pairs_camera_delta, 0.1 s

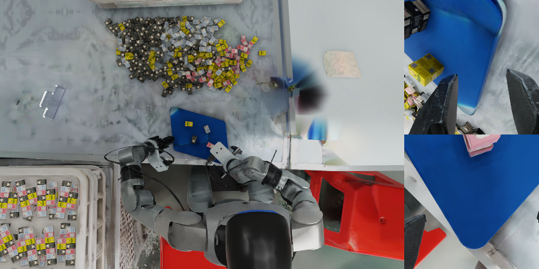R 79 83 1067, -24 -20 95, 71 -70 3, 82. L -123 21 1063, 50 -24 83, -80 24 55, 33. Camera 1097, 0 -5 -100

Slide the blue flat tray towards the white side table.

R: position x=+0 y=+1 z=+2 rotation rx=-0.2 ry=-0.1 rz=-0.2 | L: position x=-1 y=+0 z=+2 rotation rx=+0.1 ry=+0.0 rz=-0.1 grip=-1
